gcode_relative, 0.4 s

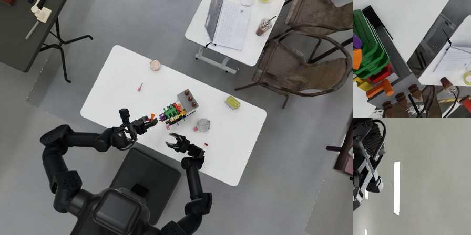R 395 -47 299, -2 77 63, 100 1 1, 39. L 450 93 289, 74 -35 -57, 15 -74 66, 77. Camera 423 -72 1383, 9 4 -100, 45 -89 0

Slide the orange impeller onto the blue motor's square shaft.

T1 G91 G1 X0.0 Y0.0 Z0.0 A0.0 B0.0 C0.0 S39.0
T2 G91 G1 X-18.4 Y-37.3 Z21.9 A-4.4 B-1.9 C-3.0 S66.0
